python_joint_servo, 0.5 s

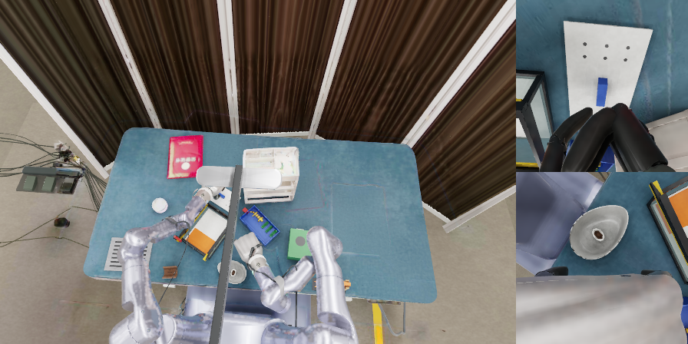R joints 83 -101 17 -127 1 93 -66, 265 20 118, -24 22 -95, 82 56 -8, 89, tips -19 79 134, -31 151 144, -31 74 86, -43 74 67, -58 71 57. L joints -59 -98 -25 -54 33 20 56, 542 151 42, -13 -31 -94, 92 -40 0, 20, tips 18 97 114, 44 111 140, 34 77 77, 47 83 63, 62 81 51. Camera 10 -39 1320, 45 3 -89, 8 -100 1
right.servo_j([1.446, -1.756, 0.303, -2.210, 0.015, 1.619, -1.159])
right.gripper.move(0.089)
right.move_thumb(-0.019, 0.079, 0.134)
right.move_index(-0.031, 0.151, 0.144)
right.move_middle(-0.031, 0.074, 0.086)
right.move_ring(-0.043, 0.074, 0.067)
right.move_little(-0.058, 0.071, 0.057)
left.servo_j([-1.026, -1.717, -0.433, -0.938, 0.585, 0.343, 0.974])
left.gripper.move(0.020)
left.move_thumb(0.018, 0.097, 0.114)
left.move_index(0.044, 0.111, 0.140)
left.move_middle(0.034, 0.077, 0.077)
left.move_ring(0.047, 0.083, 0.063)
left.move_little(0.062, 0.081, 0.051)

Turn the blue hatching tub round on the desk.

right.servo_j([1.458, -1.861, 0.503, -2.048, 0.254, 1.852, -1.133])
right.gripper.move(0.094)
right.move_thumb(-0.019, 0.080, 0.134)
right.move_index(-0.031, 0.150, 0.144)
left.gripper.move(0.025)
left.move_thumb(0.018, 0.097, 0.113)
left.move_index(0.044, 0.110, 0.139)
